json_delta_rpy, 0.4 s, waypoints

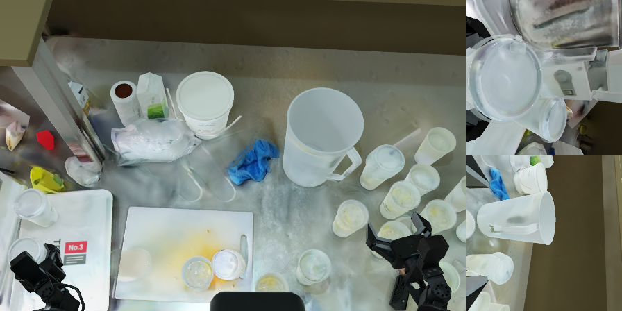R 359 -326 293, 93 26 -26, 28 -96 1, 107. L 259 573 98, 59 63 -50, 73 -68 0, 77. Camera 22 42 1268, 44 1 -90, 5 -100 1

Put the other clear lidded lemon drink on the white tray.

{"left": {"position": {"x": -0.3, "y": -0.2, "z": -8.6}, "rotation": {"roll": 0.0, "pitch": 0.1, "yaw": 0.2}, "grip": 0.33}}
